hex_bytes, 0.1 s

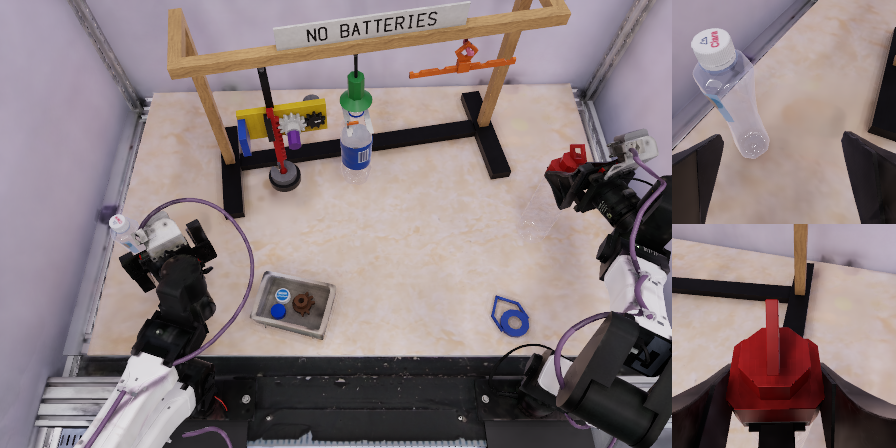R 388 736 513, -34 12 93, 94 6 34, 56. L -344 789 407, -54 13 83, 84 3 54, 87. Camera 960, -3 87 49, 100 4 0

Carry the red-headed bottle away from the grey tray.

7F382F7F77E17FC7F9D587FD7E88098457F77FA001
